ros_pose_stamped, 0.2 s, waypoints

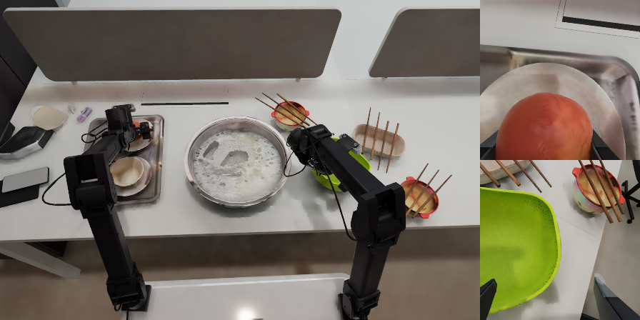R 354 -288 153, 14 -73 -67, -84 -44 30, 87. L 558 434 53, 69 16 -71, 23 -97 1, 69. Camera -97 24 915, 54 1 -84, 4 -100 2
right_pose: {position: {x: 0.3536, y: -0.2878, z: 0.1531}, orientation: {x: 0.812, y: -0.421, z: 0.250, w: 0.317}}
right_gripper: {position: 0.0874}
left_pose: {position: {x: 0.5576, y: 0.4336, z: 0.0532}, orientation: {x: -0.917, y: -0.108, z: -0.381, w: 0.041}}
left_gripper: {position: 0.0685}

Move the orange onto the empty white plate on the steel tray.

right_pose: {position: {x: 0.3496, y: -0.2909, z: 0.1539}, orientation: {x: 0.812, y: -0.414, z: 0.246, w: 0.330}}
right_gripper: {position: 0.0878}
left_pose: {position: {x: 0.5565, y: 0.4364, z: 0.0518}, orientation: {x: -0.918, y: -0.109, z: -0.379, w: 0.048}}
left_gripper: {position: 0.0548}
